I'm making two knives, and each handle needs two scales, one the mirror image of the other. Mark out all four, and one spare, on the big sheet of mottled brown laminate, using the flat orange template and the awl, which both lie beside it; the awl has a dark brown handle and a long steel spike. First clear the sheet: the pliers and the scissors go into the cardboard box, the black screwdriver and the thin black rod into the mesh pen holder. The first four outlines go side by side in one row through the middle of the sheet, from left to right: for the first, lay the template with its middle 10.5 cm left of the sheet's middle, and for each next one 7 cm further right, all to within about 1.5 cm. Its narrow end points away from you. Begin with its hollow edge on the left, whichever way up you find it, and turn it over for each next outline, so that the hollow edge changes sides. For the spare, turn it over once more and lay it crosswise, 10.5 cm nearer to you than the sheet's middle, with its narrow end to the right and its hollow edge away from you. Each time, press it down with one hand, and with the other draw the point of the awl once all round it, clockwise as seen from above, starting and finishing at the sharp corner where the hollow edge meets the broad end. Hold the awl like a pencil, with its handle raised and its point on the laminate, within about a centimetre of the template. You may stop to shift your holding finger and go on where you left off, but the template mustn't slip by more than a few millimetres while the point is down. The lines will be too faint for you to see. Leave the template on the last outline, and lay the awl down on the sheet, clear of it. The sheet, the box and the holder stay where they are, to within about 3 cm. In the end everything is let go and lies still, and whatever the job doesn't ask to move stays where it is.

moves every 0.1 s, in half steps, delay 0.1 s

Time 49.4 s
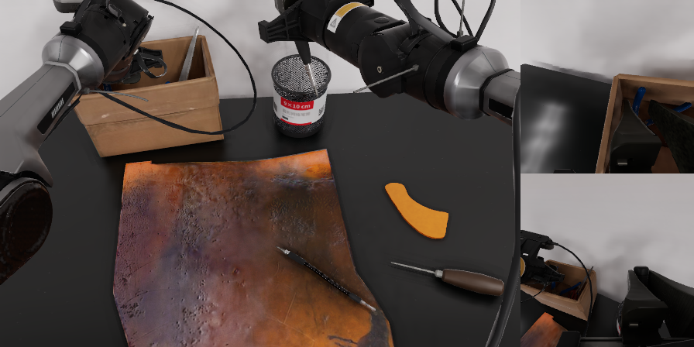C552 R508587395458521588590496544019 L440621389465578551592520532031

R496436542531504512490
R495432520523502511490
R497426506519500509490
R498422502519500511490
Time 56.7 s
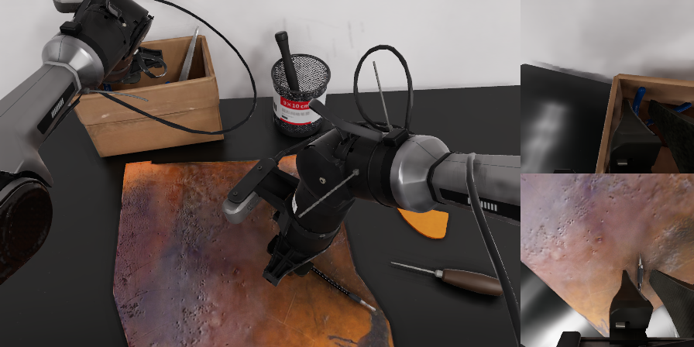C552 R509642325487599511560499580034 L440621389465578551592520532031

R499522504
R502514502
R504508501
R504508499500500500466
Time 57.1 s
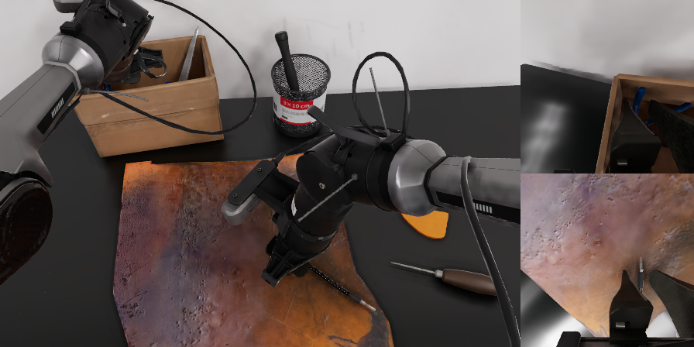C552 R509642325486598512560499580034 L440621389465578551592520532031

R504510499500500500466
R504510499500500500481
R504510501500500498493
R506510501500500498493
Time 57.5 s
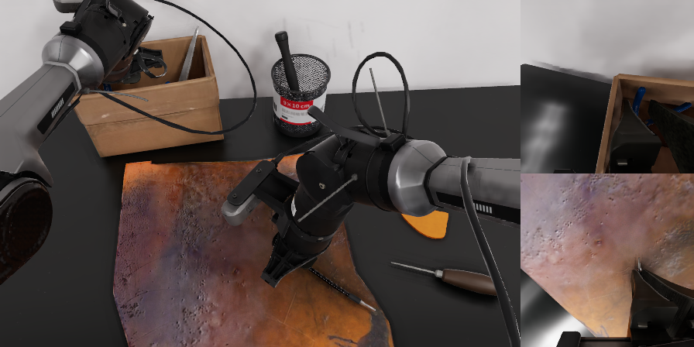C552 R508642325486598512560499580008 L440621389465578551592520532031

R506510501500502498493
R504508501
R504508501
R504508501
R504508501
R504508501
R504508501
R504508501
R504508501
R504508501
R504508499
R504490499
R504470499
R503438504507504509493
R500404512516508518493
R490378547532516534493
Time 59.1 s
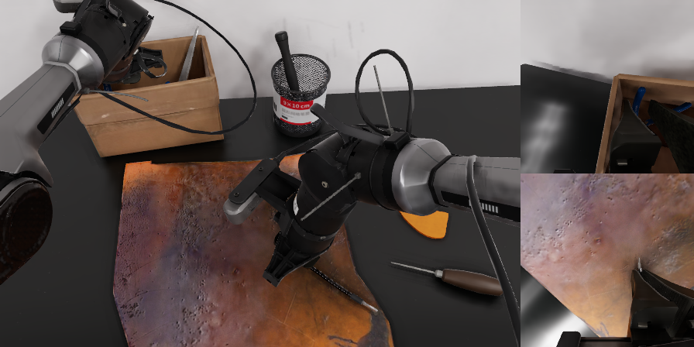C552 R510638325485598513561499579008 L440621389465578551592520532031

R477368580542524546493
R476368608548530551493
R478370620550532553493
R488370625550532551493
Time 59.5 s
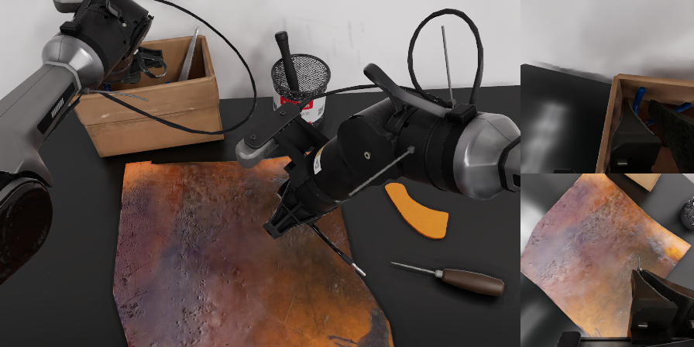C552 R507622339467586538572497570008 L440621389465578551592520532031

R493366628550530549493
R501362629550530547493
R507356632552530547493
R517358631553532545493
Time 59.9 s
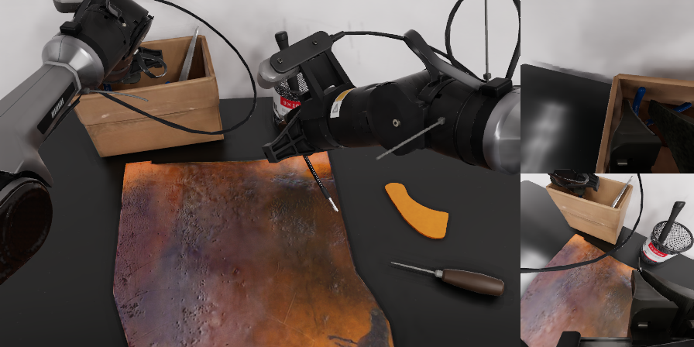C552 R508606359458565564583499556008 L440621389465578551592520532031

R527364629553532543493
R536370626551532541493
R542372625553532539493
R539390616550530535493
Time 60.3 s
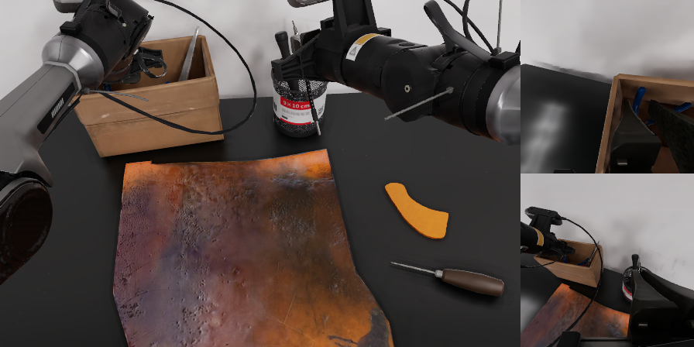C552 R513591380460537584591506541008 L440621389465578551592520532031

R536408608546526530493
R522436582536518521493
R508456562526512516493
R502464534517506512493
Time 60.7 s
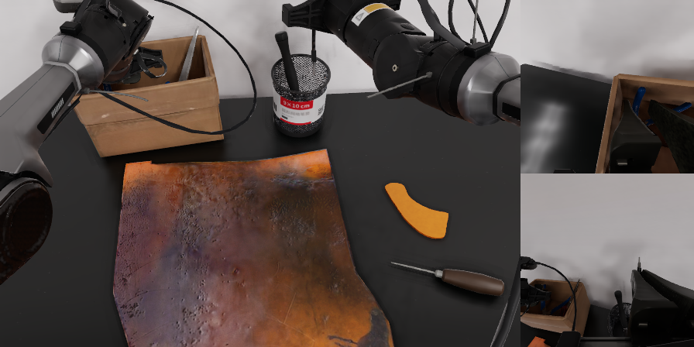C552 R517586396468516593595509531008 L440621389465578551592520532031

R500464516511502509493
R501478506507500505493
R499494506506500503493
R499522508502500500493
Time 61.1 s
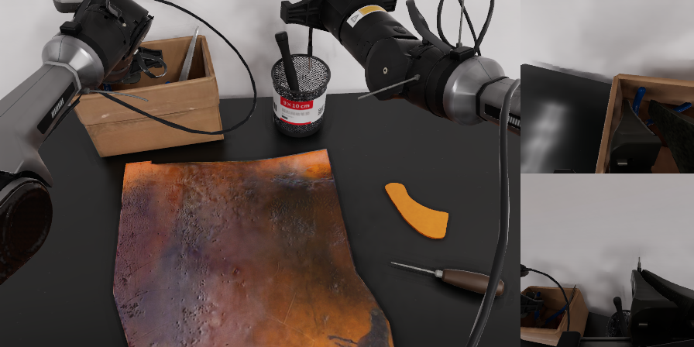C552 R517587398468515594595510531008 L440621389465578551592520532031

R499546508498500500493
R499558508496500499493
R499562508496500497493
R499556508496500497493
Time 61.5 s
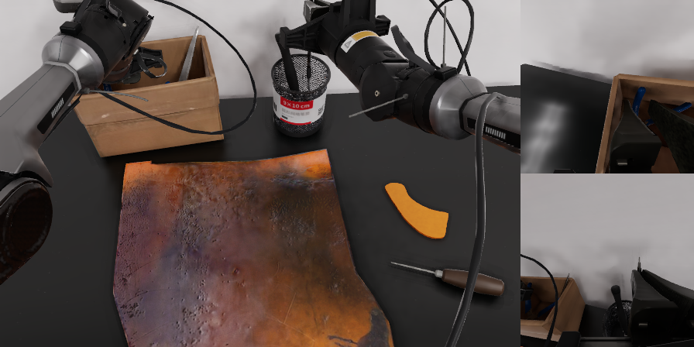C552 R517601398469521593595509530008 L440621389465578551592520532031

R499552508498500498493
R499534508500500500493
R499520508502500500493
R499508508
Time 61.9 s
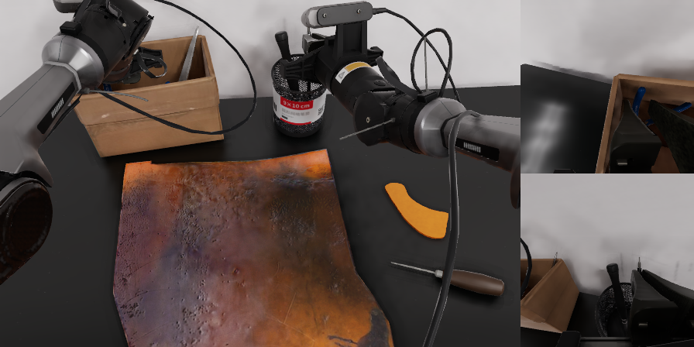C552 R517613399469526592595508530008 L440621389465578551592520532031

R499500508504500503493
R499486508
R497478506
R497478506504500503524
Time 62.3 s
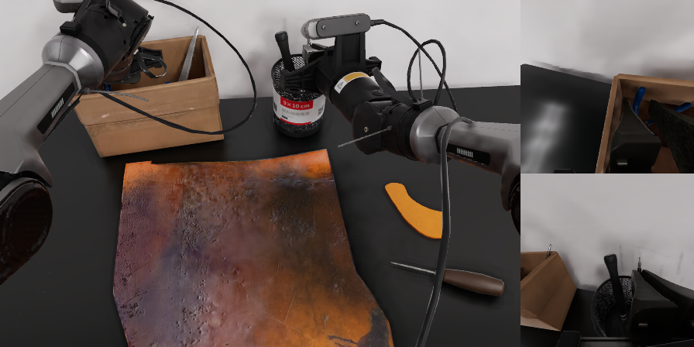C552 R517616399469526592595509529008 L440621389465578551592520532031

R497478506504500503524
R497476506504500503518
R497474506
R497478504
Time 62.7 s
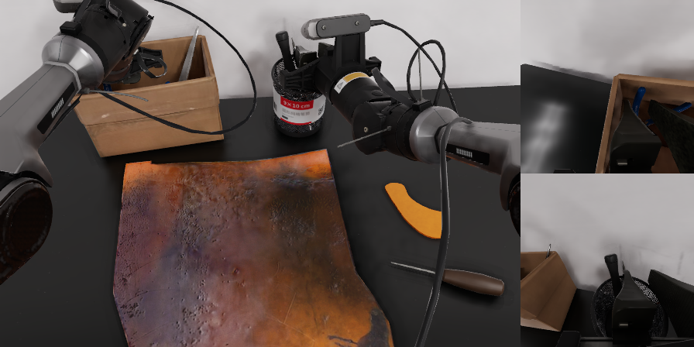C552 R517615399469525592595509529031 L440621389465578551592520532031

R498482502
R498488502
R500490500
R500490500
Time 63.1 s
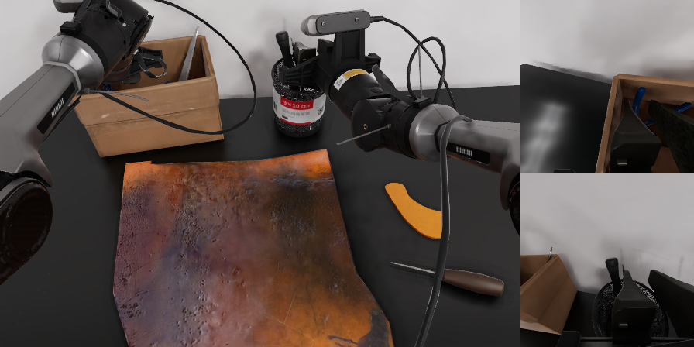C552 R517614400469525592595509530031 L440621389465578551592520532031

R500494500
R500494500
hold
hold
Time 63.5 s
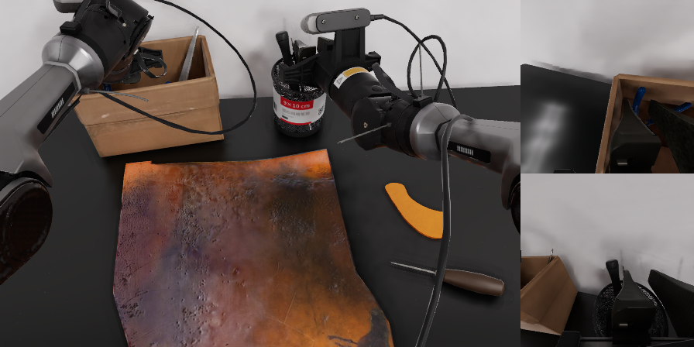C552 R517614400469525592595509530031 L440621389465578551592520532031

hold
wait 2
R506490483
R513482465
R526474439495498491500
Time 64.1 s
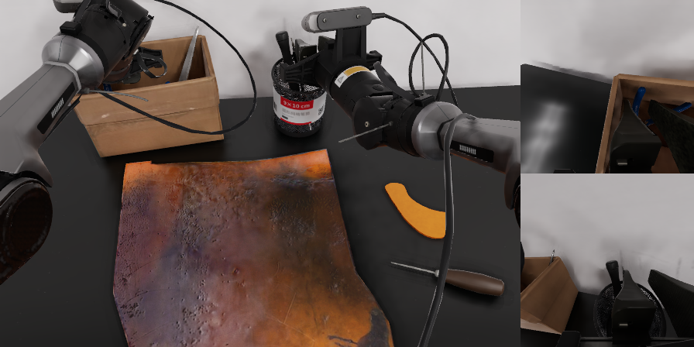C552 R518612398469525592595509529031 L440621389465578551592520532031

R535470422492496485500
R549496418480492465509
R561526423468486449509
R568560424457482440511
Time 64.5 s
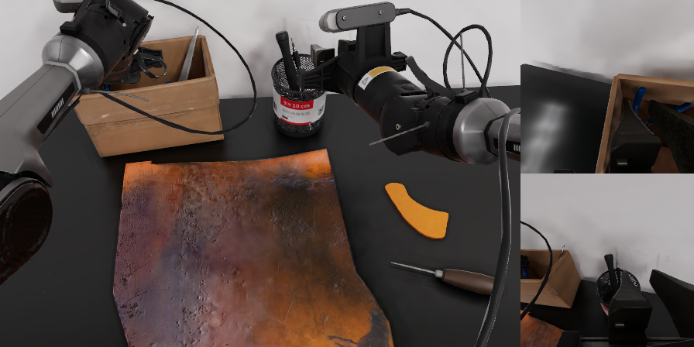C552 R526608384471540587594496533041 L440621389465578551592520532031

R573580423452478439507
R572584415449474445510
R573584409448472449507
R570578398448468453511
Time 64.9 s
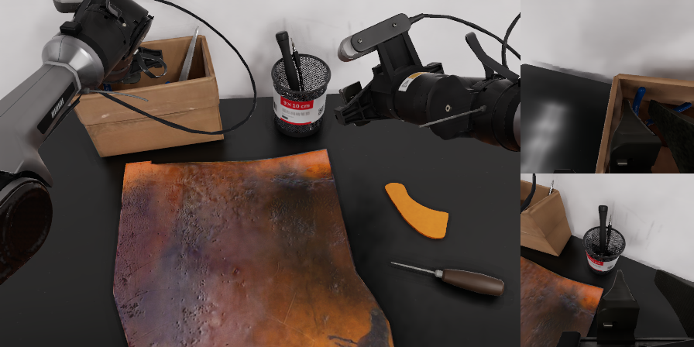C552 R536618373475566571587483546052 L440621389465578551592520532031

R568574394447464455508
R563570387445458460510
R560564383444456464507
R552560384443456472509
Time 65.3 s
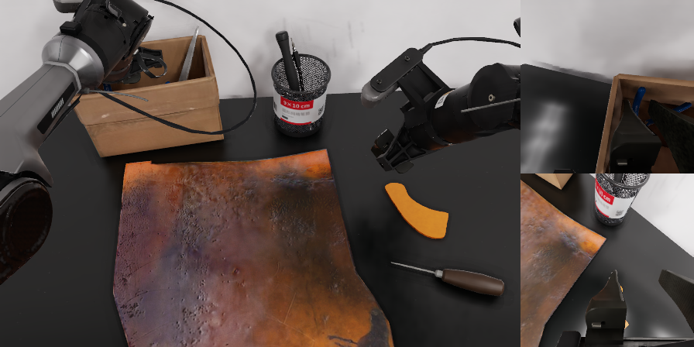C552 R547627357480588544571481568066 L440621389465578551592520532031

R545556387444458479506
R532550413455464486505
R520544438465472491500
R511534465478484497500
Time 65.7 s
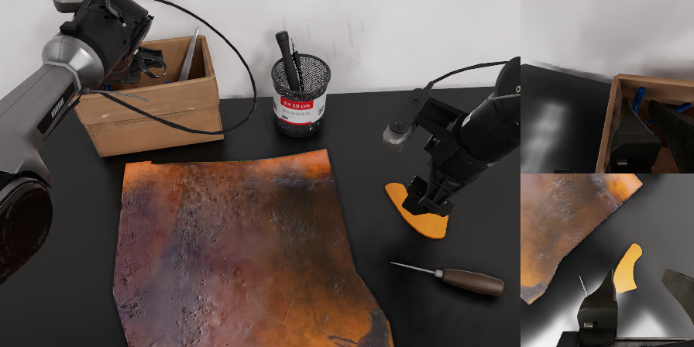C552 R553632343483597518554494584073 L440621389465578551592520532031

R505526480486492498500
R502518488492496499500
R501516492494498499500
R501516492494498499500
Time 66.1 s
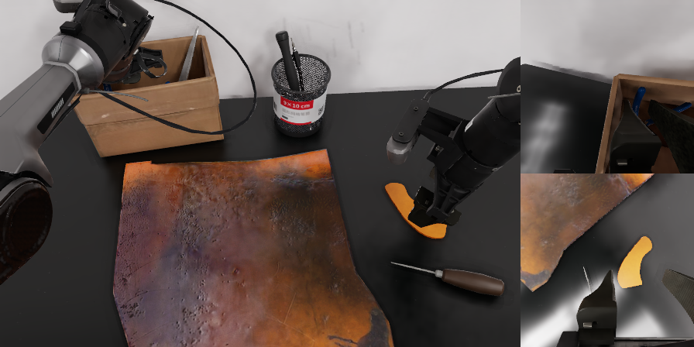C552 R554634342482597515552497585073 L440621389465578551592520532031

R501516492494498499500
R501514494
R501508496
hold
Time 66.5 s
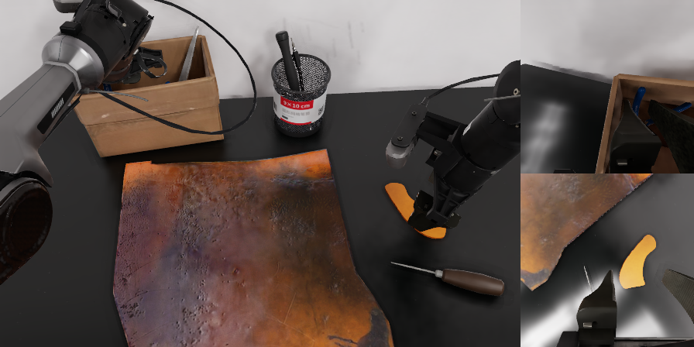C552 R554635341483598512551498586073 L440621389465578551592520532031

hold
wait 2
R502518500500500500495
R506536499500500500495
R506544499500500500495
